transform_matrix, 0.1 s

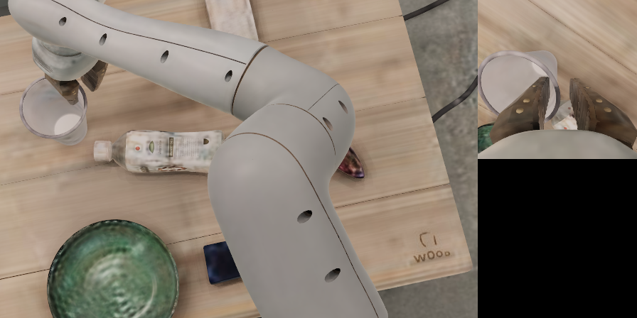R 696 133 110, -7 14 -99, 48 -86 -16, 29. Camera 243 -11 1242, 24 -6 -97, -25 -97 0
matrix: 0.873 0.483 -0.071 0.696 0.488 -0.861 0.142 0.133 0.008 -0.159 -0.987 0.110; gripper: 0.029

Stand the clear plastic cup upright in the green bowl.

matrix: 0.872 0.483 -0.071 0.695 0.489 -0.861 0.142 0.134 0.008 -0.159 -0.987 0.107; gripper: 0.002
